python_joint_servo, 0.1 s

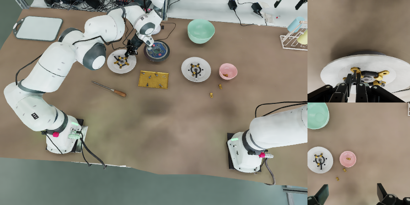R joints 5 -3 -7 -90 0 85 1, 521 -539 510, -2 0 -100, -3 -100 0, 88. L joints -39 62 3 -58 16 84 23, 544 237 60, -28 58 -77, -88 -46 -3, 12. Camera -230 -12 1044, 40 3 -92, 9 -100 1
right.servo_j([0.093, -0.061, -0.123, -1.576, 0.000, 1.485, 0.020])
right.gripper.move(0.088)
left.servo_j([-0.674, 1.082, 0.050, -1.011, 0.273, 1.462, 0.398])
left.gripper.move(0.012)

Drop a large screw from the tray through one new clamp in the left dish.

left.servo_j([-0.674, 1.083, 0.050, -1.015, 0.272, 1.470, 0.395])
left.gripper.move(0.000)
